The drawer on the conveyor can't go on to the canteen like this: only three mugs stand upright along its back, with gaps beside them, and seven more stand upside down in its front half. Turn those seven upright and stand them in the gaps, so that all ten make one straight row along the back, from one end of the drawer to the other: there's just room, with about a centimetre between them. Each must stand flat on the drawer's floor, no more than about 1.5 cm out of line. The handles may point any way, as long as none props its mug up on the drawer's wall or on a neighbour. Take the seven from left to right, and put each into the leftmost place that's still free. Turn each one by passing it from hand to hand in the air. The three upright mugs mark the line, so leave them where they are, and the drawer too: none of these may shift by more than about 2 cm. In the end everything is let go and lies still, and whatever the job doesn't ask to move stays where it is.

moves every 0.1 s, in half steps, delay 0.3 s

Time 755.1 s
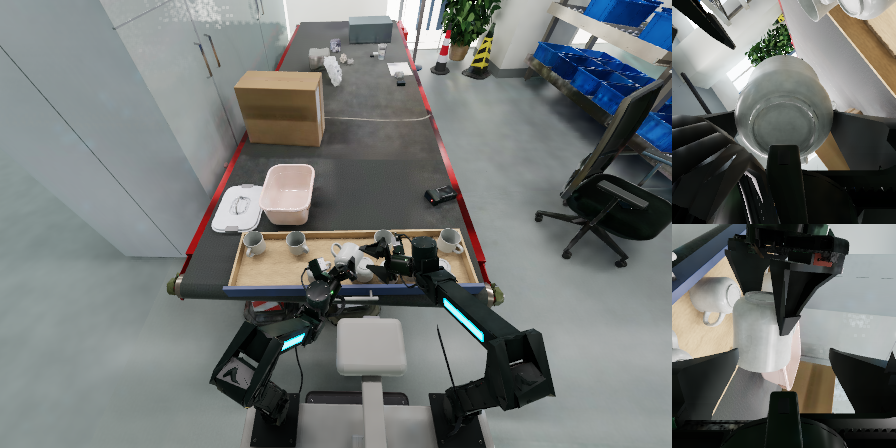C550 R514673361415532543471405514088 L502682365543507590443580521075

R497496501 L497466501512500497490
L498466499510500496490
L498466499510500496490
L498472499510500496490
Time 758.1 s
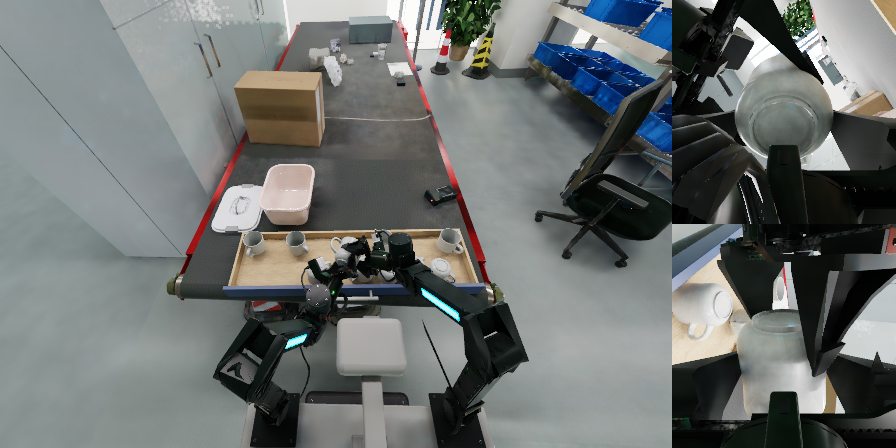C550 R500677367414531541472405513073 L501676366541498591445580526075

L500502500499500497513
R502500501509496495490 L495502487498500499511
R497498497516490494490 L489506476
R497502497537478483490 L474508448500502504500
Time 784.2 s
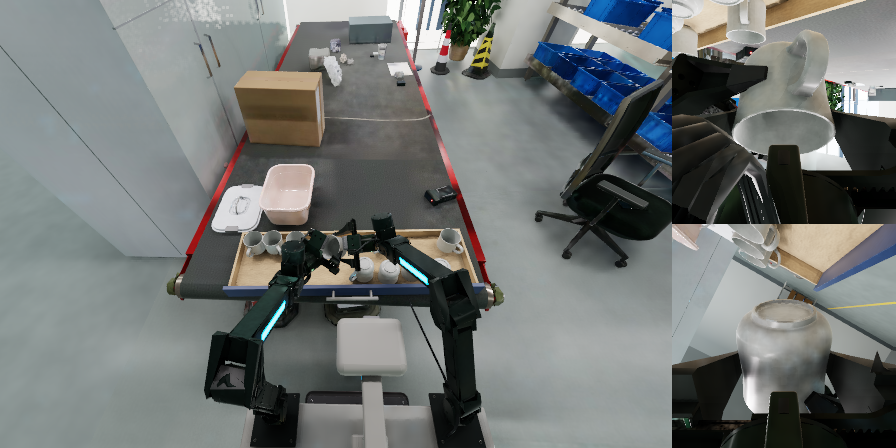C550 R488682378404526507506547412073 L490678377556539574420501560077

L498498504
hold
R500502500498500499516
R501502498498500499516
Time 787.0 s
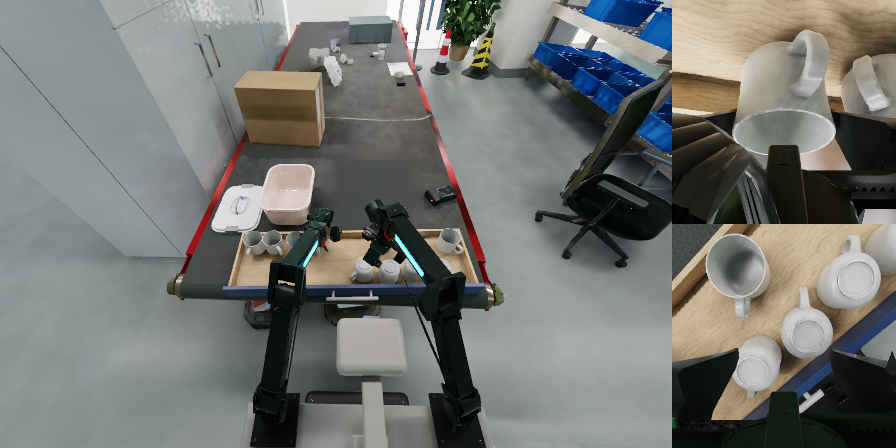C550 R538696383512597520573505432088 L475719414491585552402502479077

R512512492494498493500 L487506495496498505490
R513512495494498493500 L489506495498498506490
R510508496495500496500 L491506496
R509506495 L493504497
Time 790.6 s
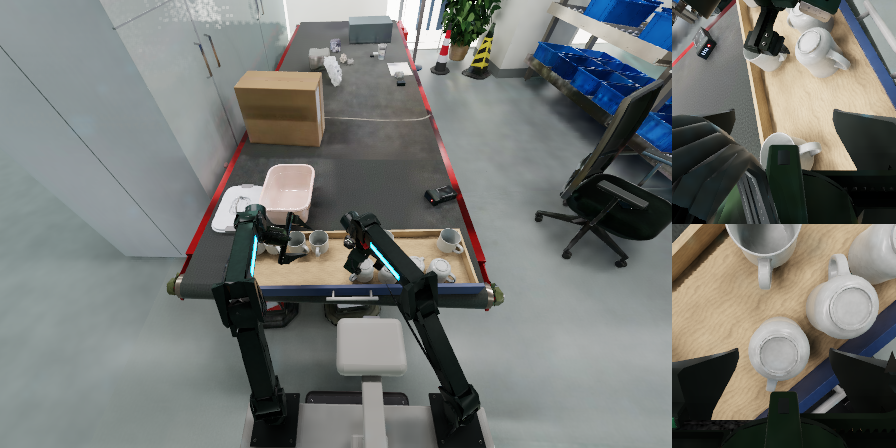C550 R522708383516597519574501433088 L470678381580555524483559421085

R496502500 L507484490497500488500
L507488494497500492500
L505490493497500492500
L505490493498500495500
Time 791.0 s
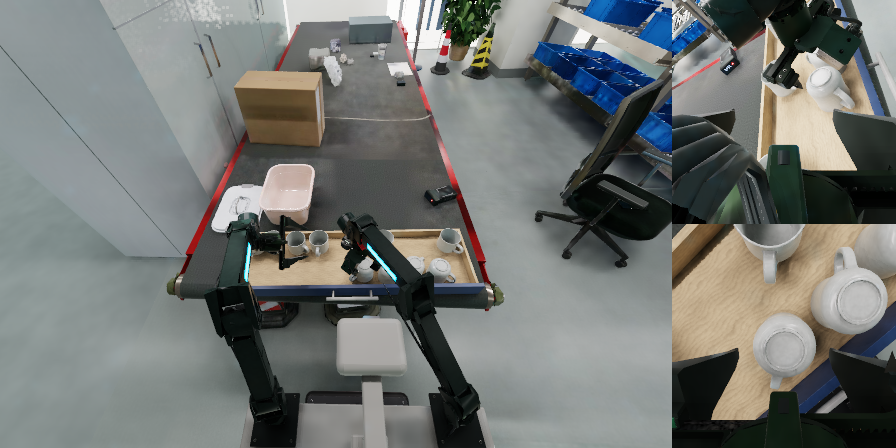C550 R520709383516597519574501432088 L470674377587541526499556417085

L505490493498502495500
L504492495
L503496497
hold
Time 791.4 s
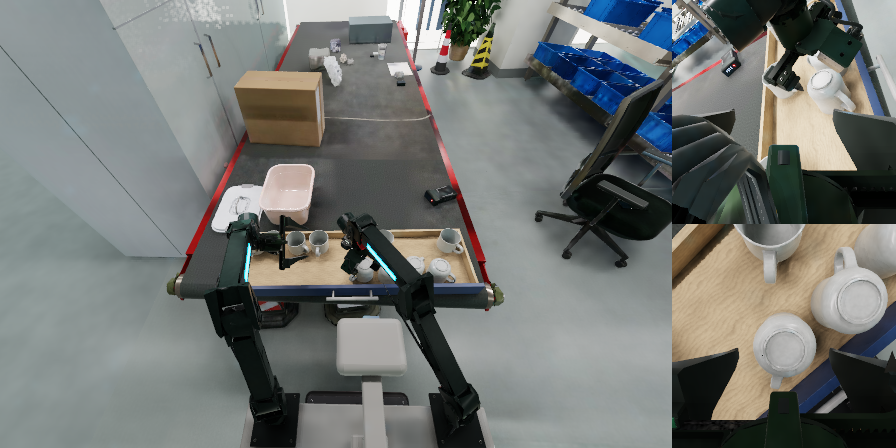C550 R520709383516597519574501432088 L470673377588540526500555417085

hold
hold
R500510500
R500518500
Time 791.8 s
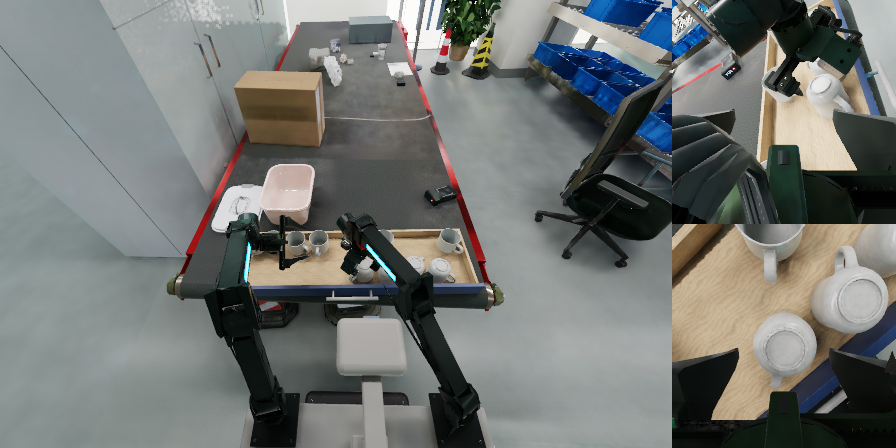C550 R520709383516597519574501432088 L471672377588539526500554416085

R499532502
R496538505
R495542507
R495542507
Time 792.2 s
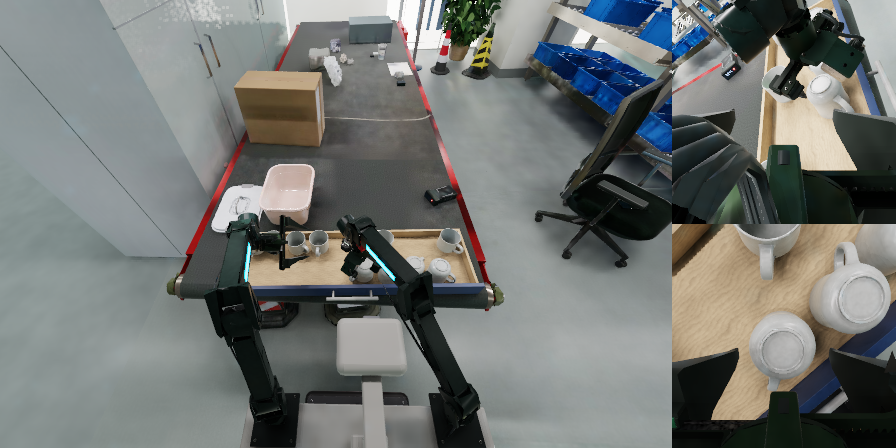C550 R520713382517597517574499432088 L471673377588539526500555416085

R497532507
R497524507
R498514506
R498510504
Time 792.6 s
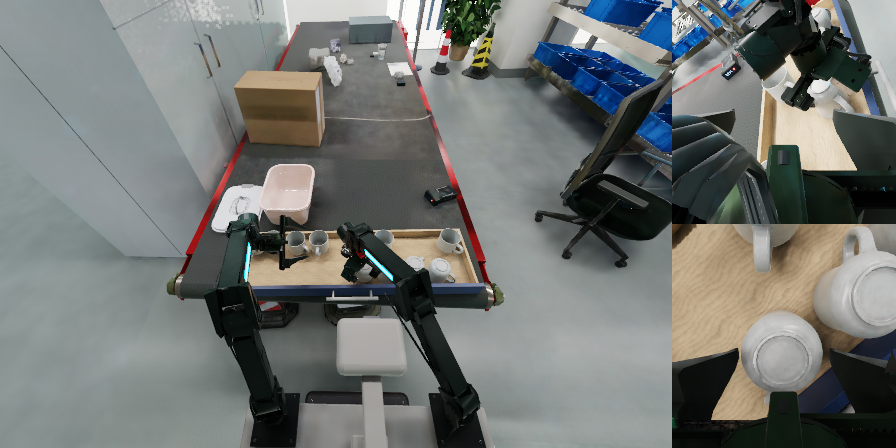C550 R520721382517597517574499433088 L471673377588539526500555416085

R498502504
hold
R499498502502498501460
R499498502502498501460
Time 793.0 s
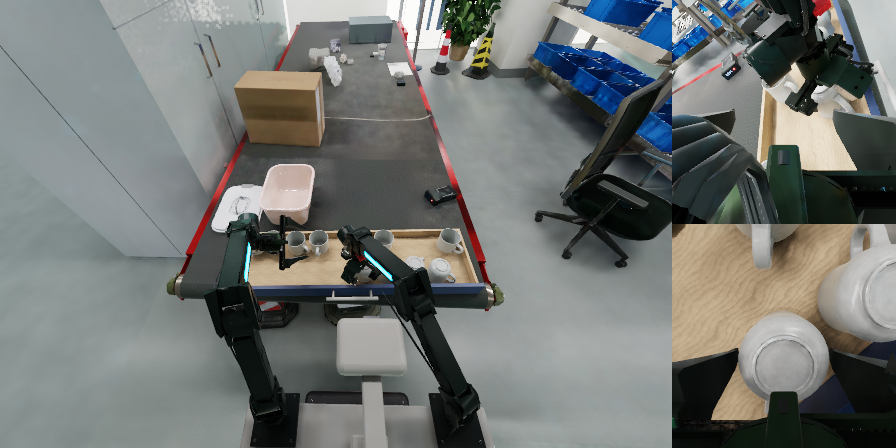C550 R520725383516597518574500432088 L471673377588539526500555416085

R499498502502498501460
R499498502502500501460
R499498502500500500460
hold
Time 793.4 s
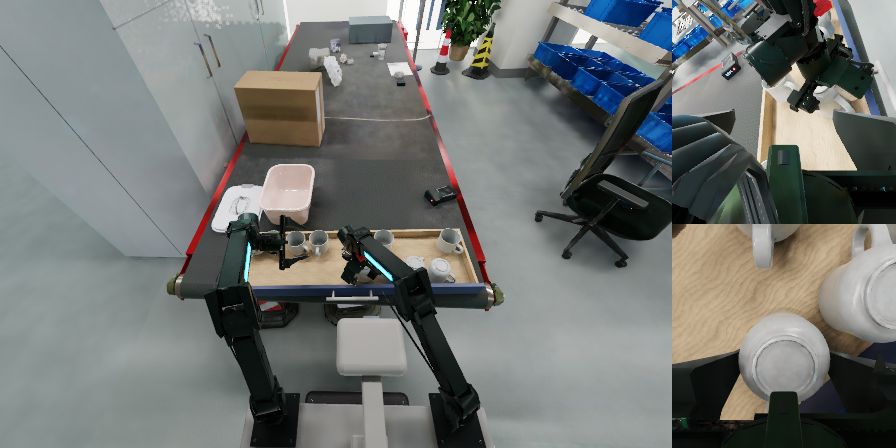C550 R520725383516597518574500433076 L471673377588539526500555416085

R499484502 L502500501
R500472500 L506500501
R500436500502500505490 L517502501
R501408498502498510490 L528502501
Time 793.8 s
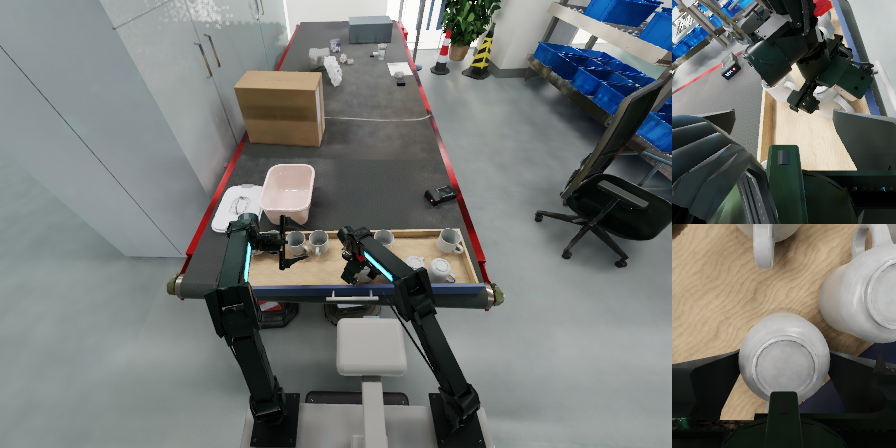C550 R520724383516597518574500433076 L471673377588539526500555416085

R494380499506496531490 L536502502
R489370500509496550490 L535502504
R484392502512494570490 L535504504
R474414504516492581490 L534506506
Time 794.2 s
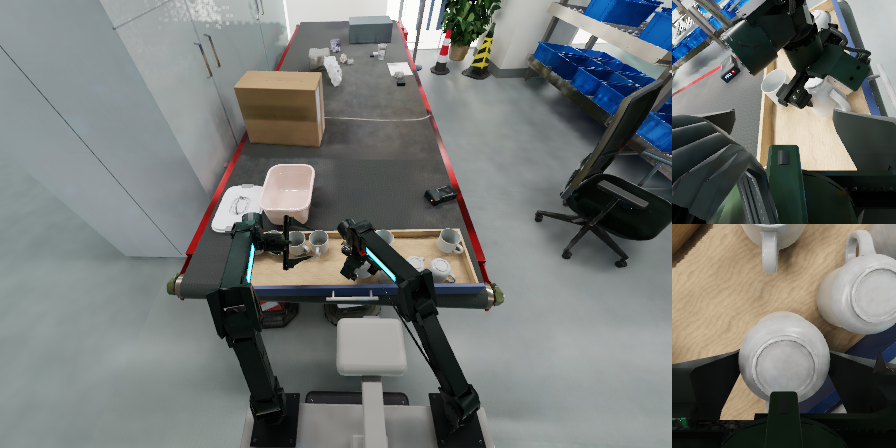C550 R519713382511598519574505433076 L474673377589539525500555416085

R466436507517490588490 L534504506
R462442512520490591490 L537504505
R460442511524488593490 L535504504
R460436511524488593490 L534504506
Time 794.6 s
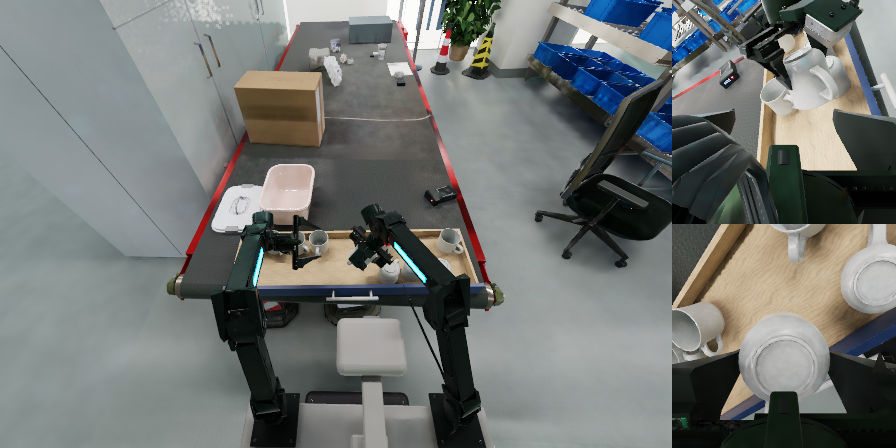C550 R518696381471592524566538436076 L482673377589538525500555416085

R463430510523488588490 L532504507
R466428507521488583490 L530504506
R476438505517490562490 L519504506
R481446503514492545490 L511502505
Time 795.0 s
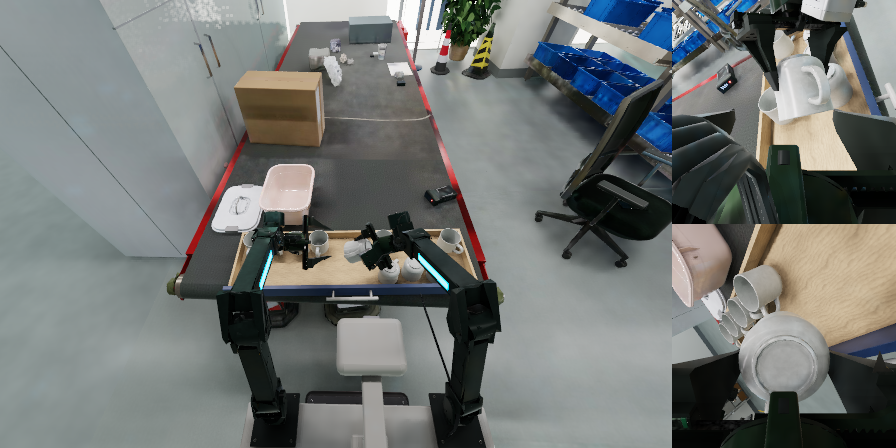C550 R513690382424557531533576444076 L490674377589539524499555416085

R488460502509494525490 L503502503
R494472499505496513490
R496482498504496506490
R496484498504496506490
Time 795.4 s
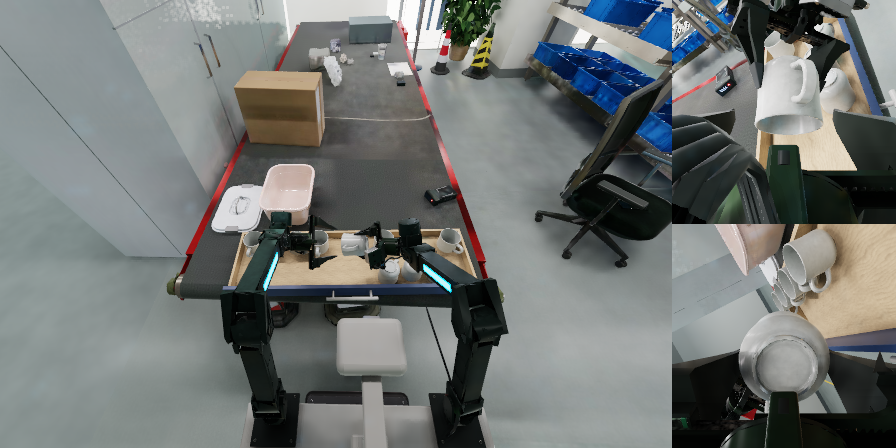C550 R510684383411531533512586450076 L494674378589539524499555416085

R496484498504496506490
R496484498504496506490
R498488499
R498492499
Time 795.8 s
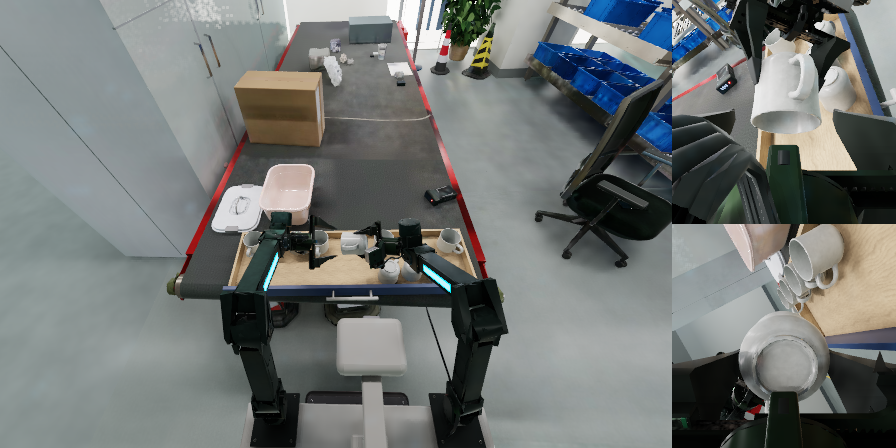C550 R510683383410530532511586450076 L493674378588539525500555416085

R498494499
hold
hold
hold
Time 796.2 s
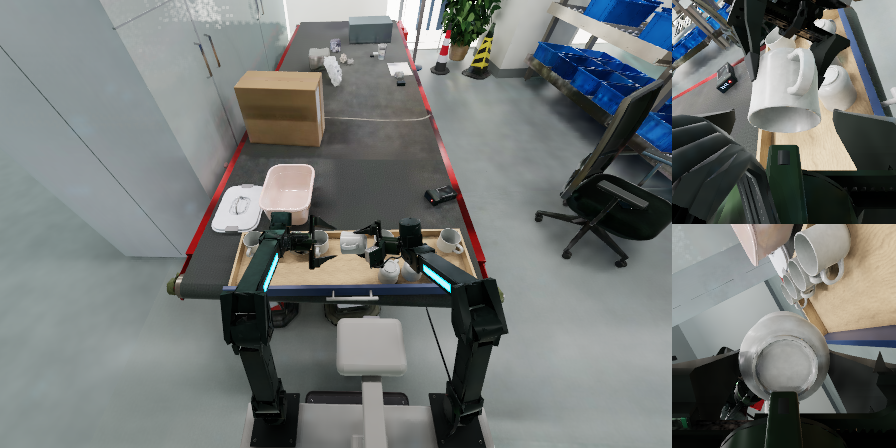C550 R509682383409528531510587451076 L493675378588539526500555416085

L506506502
L512510507
L522520514501500498500
L533530519
L534536521
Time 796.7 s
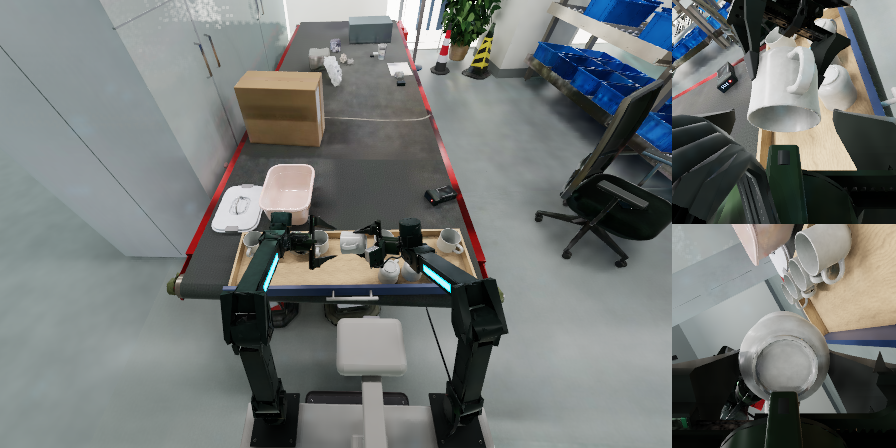C550 R509682383409528531510587451076 L494675378588539526500555416085

L534530523
L529526519
L523522516
L515514511
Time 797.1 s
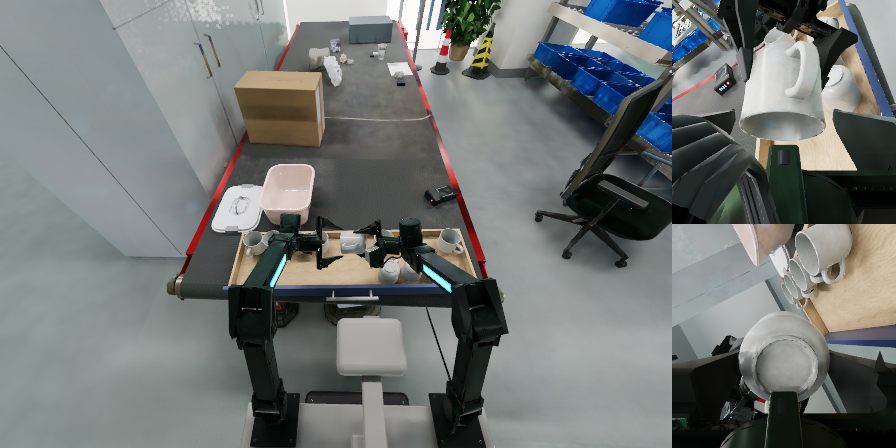C550 R509681383409528531510587452076 L500680381589539526500555417085

L508510508
L504506506
L502506505
L500506504498500499460
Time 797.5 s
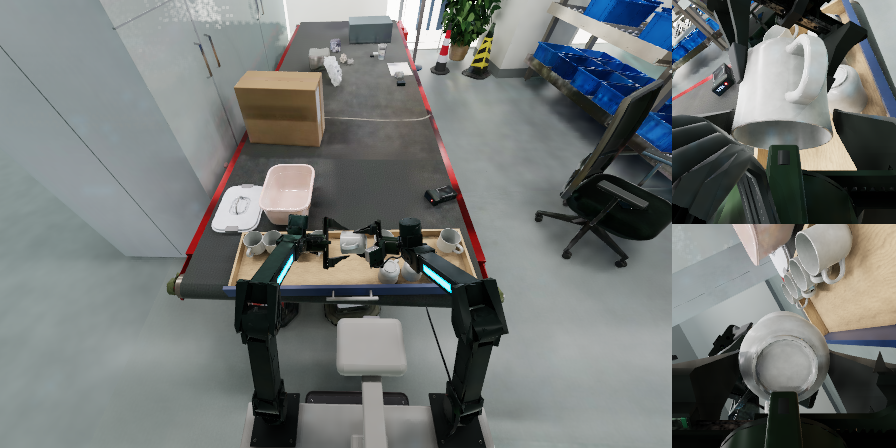C550 R509681383409528531510587452076 L504683383589539526500555417085

L500504504498500499460
L501504503498500499460
L502504501498500499460
L500504500498500499460
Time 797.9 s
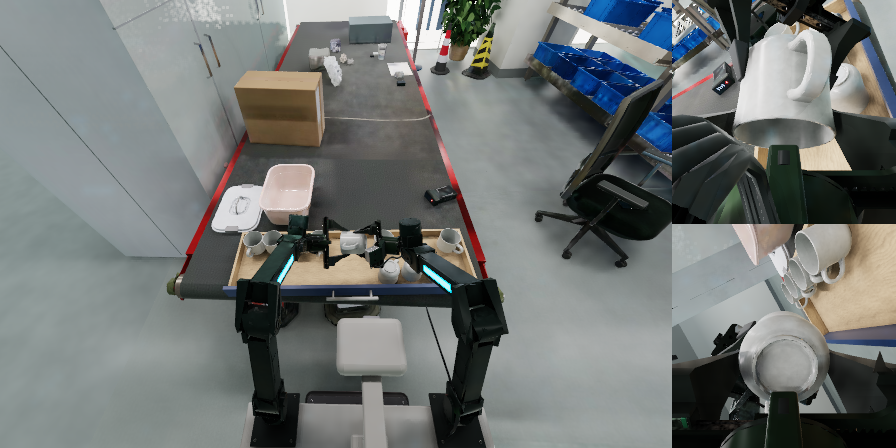C550 R509681383409528531510587451076 L504683384588539526500555417077

hold
R502500501500500500514
R502500501500500500514
R510496496500500500511 L500504504503502508490
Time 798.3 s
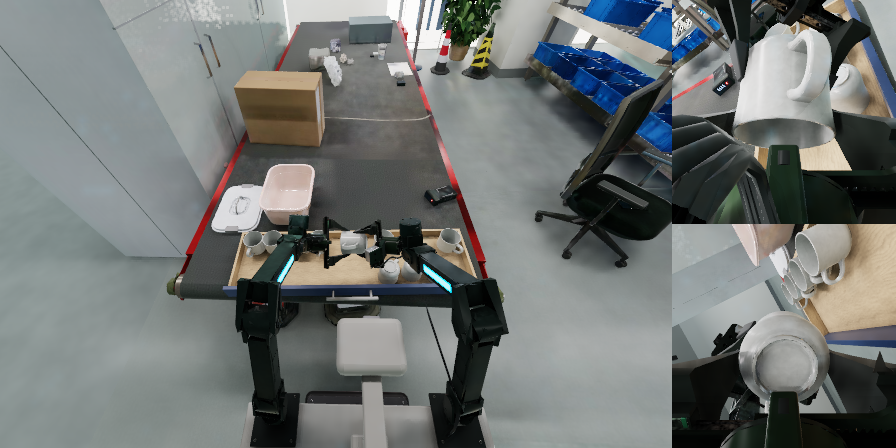C550 R510681383409528532510587452076 L504683384589538526500555417077

R523498492 L499500508507504514490
R548494484492508499500 L494506519515506530490
R572498478486518498500 L492512525520510545490
R579508483471538503500 L489514530526516557490
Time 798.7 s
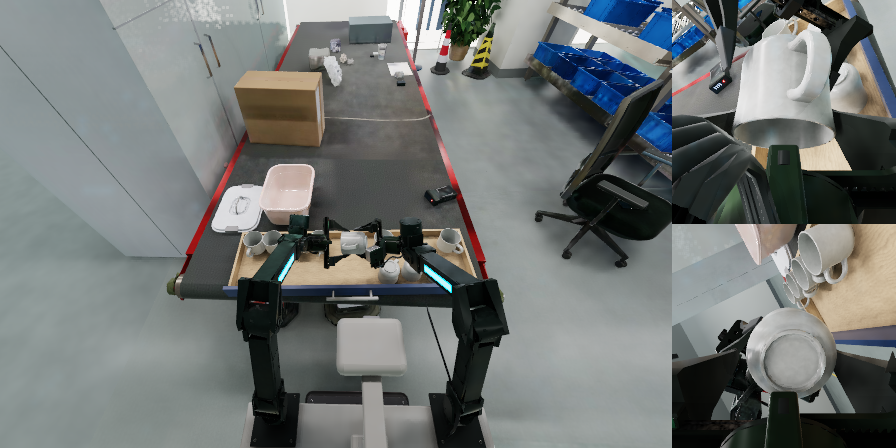C550 R510680382409527531509587452088 L504684384588540525499554416077

R573524487453554508500 L490510533530520563490
R556538500441570510500 L490508535532522563490
R549542508438578513500 L488510534531522565490
R544546510435582514500 L487510536531520565490
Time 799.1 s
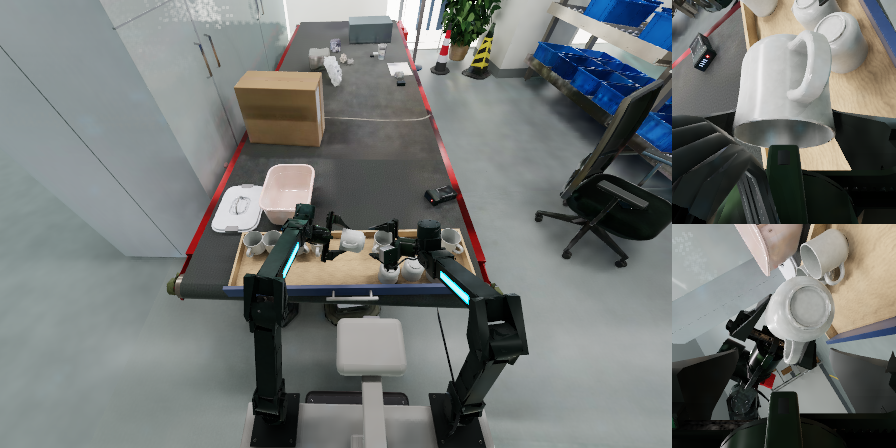C550 R524676378415528544496581442088 L502688391571566527473560425077

R544548508435584514500 L485510539530520567490
R548550505434586513500 L485508541530518567490
R549554501434586513500 L482508542530518567490
R550552500434584513500 L479518543530518567490
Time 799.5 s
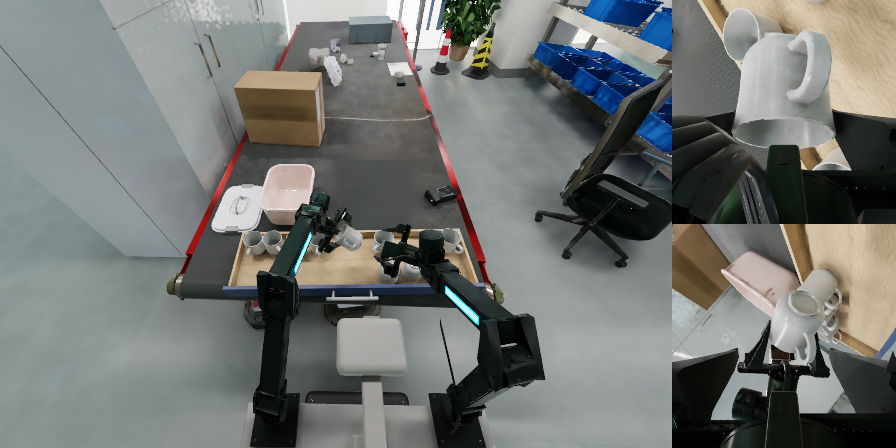C550 R530679379435539565463559428088 L500691398546583532443555439077

R551550498434584511500 L478528547532518568490
R553554494433584510500 L479544550532516568490
R553556488433584509500 L481552555535516567490
R553556483433584509500 L483556549530514556490
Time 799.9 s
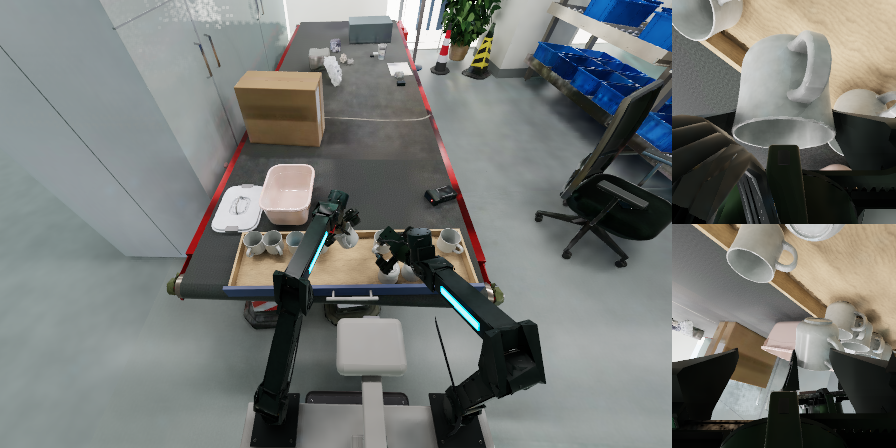C550 R537684381469563571420524444088 L498697405510590543415531457077

R552554481433584509500 L486552544526510546490
R552552479433582509500 L490538533521506528490
R552550474432582506500 L489532526515500515490
R551544472435576505500 L492524518510498507490
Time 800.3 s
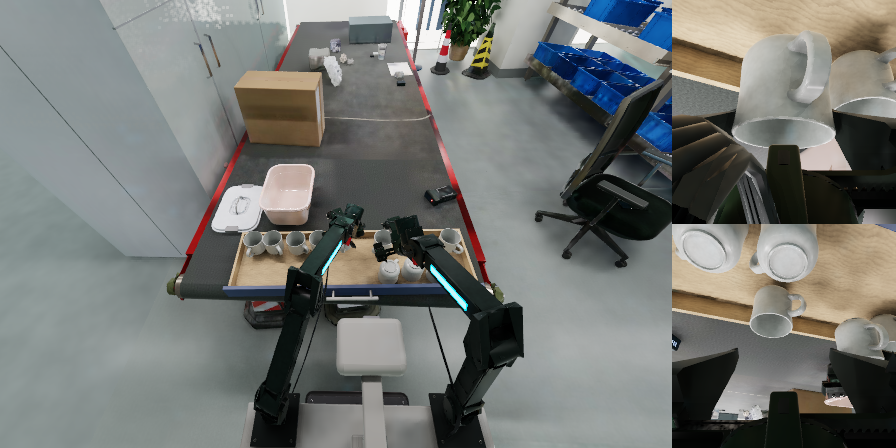C550 R543690381492585552401500486088 L497711411486582556405504470077

R546542468439570505500 L494518515509498504490
R536532467454550502500 L493508510507498503490
R528526470465532496500 L495498513507498503490
R519518476479514493500 L494496508506498502490
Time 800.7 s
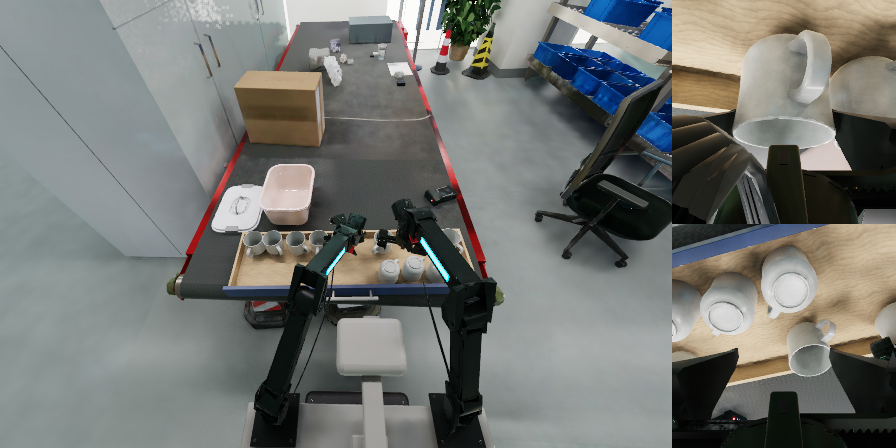C550 R549695381500598521406493534088 L496719413483579558404500472077

R513516479485504494500 L494496508
R514514482490500493500 L495496507
R515514485491498492500 L493496506
R515514485491498490500 L493496506
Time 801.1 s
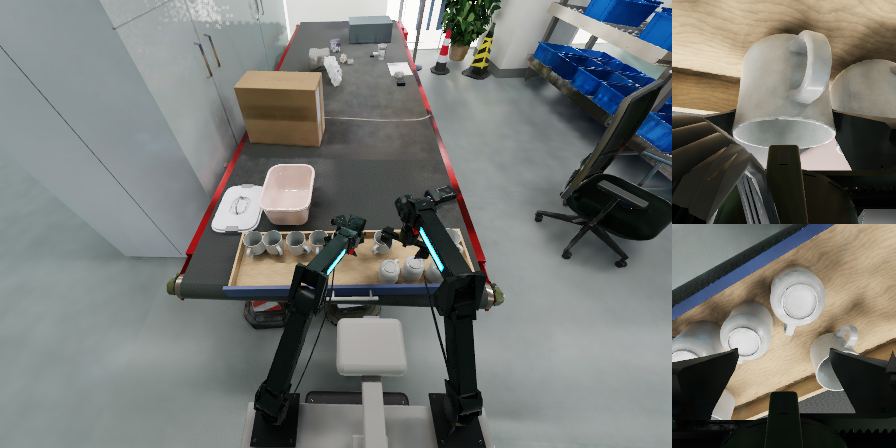C550 R551696380500600510412495548088 L496719413482578560404500471077

R514514487491498490500 L493496506
R514512488492498492500 L494496504
R508508492495498496500 L494496504
R504502495 L495496502
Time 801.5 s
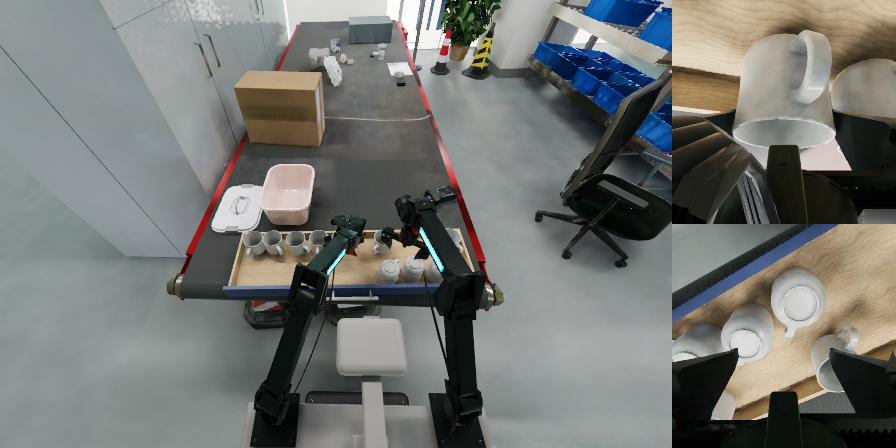C550 R552697379502600508412497548088 L496719414482578561404501471077

L497496503
L497496501
hold
hold
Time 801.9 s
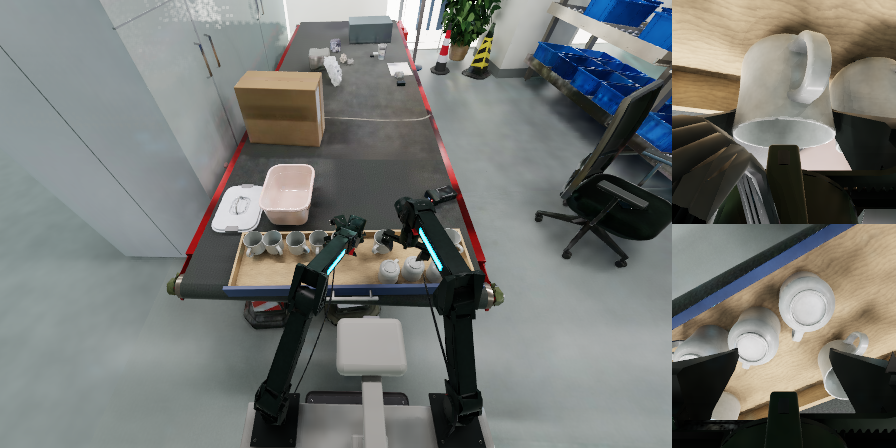C550 R552698378503600506412500548088 L496719414482577561404500471077

hold
hold
L502500501
L502504501
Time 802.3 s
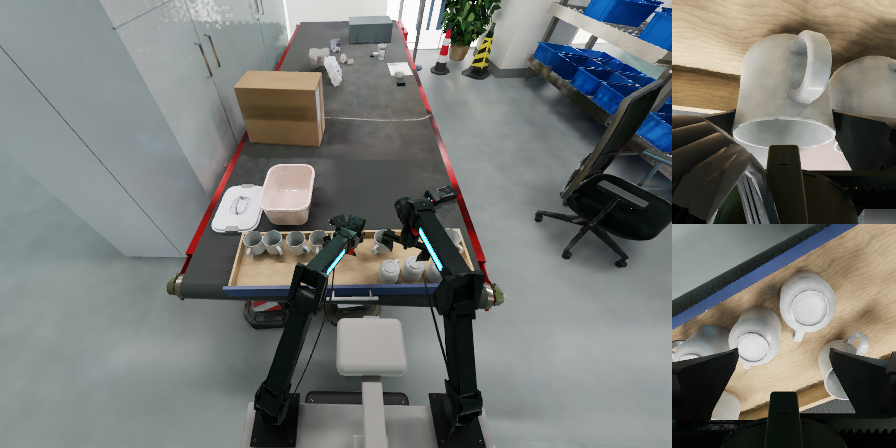C550 R552698378503600506412500547088 L495719414481577561404500470077

L502504501
L502504501
L502504501500502500514
L502504501500502500509
R497502501 L503488499500500500507
R497504501 L504476495
R493508501 L500444489495502491500
R490514502 L500420485493504482500
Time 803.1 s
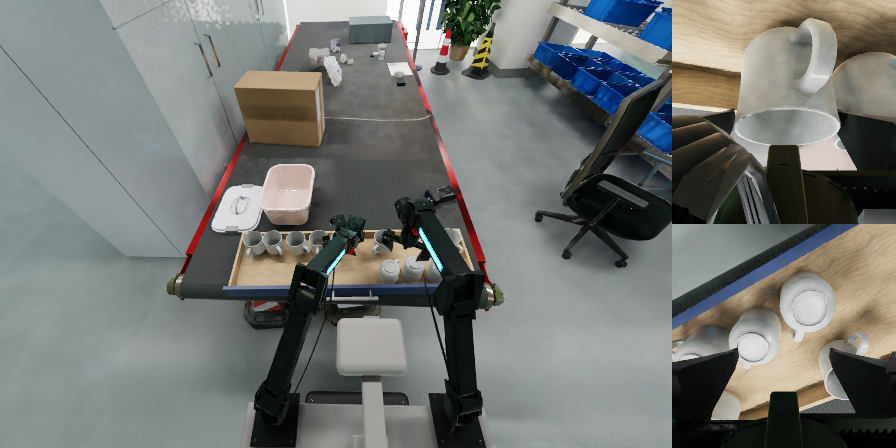C550 R552698378503600506412500547088 L495719415480576562404499471085

R486516503 L501412472484506461500
R481518503 L497418460478508445500
R481518505 L497436446470510433500
R481518505 L502446440467514425500
